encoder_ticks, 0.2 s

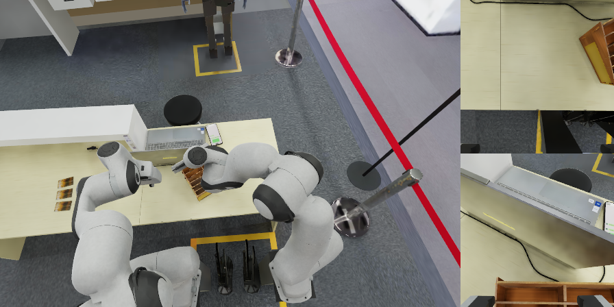R joints 25 18 13 -125 -45 168 94, 479 168 237, 43 22 -87, 48 -87 2, 53. L joints 8 -34 11 -156 6 120 58, 325 363 331, -4 -2 -100, 2 -100 2, 78. Camera -84 9 1253, 49 -3 -87, -9 -100 -2
2328,2255,2199,629,1540,3958,3117,53,2140,1663,2172,278,2120,3411,2707,78

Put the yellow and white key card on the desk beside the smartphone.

2290,2237,2228,611,1593,3954,3088,50,2140,1663,2172,278,2120,3411,2707,78
